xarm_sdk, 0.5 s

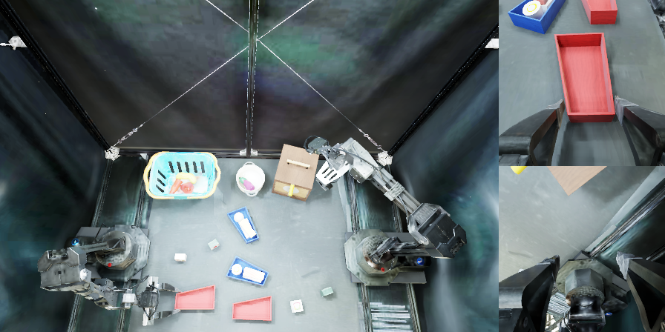R 208 -282 253, -2 -3 -100, 67 -75 1, 61. L -163 239 29, 1 -90 -44, -100 -2 2, 54. Camera -222 7 1252, 43 -1 -90, 1 -100 2
right.set_servo_cartesian([208.3, -281.9, 252.8, 179.7, 2.1, 41.7])
right.set_gripper_position(845)
left.set_servo_cartesian([-163.1, 238.9, 28.5, 177.9, -64.0, -86.8])
left.set_gripper_position(748)

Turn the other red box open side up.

right.set_servo_cartesian([208.4, -281.9, 252.5, 179.7, 2.2, 41.6])
right.set_gripper_position(849)
left.set_servo_cartesian([-164.0, 240.4, 25.0, 178.3, -63.2, -87.2])
left.set_gripper_position(850)
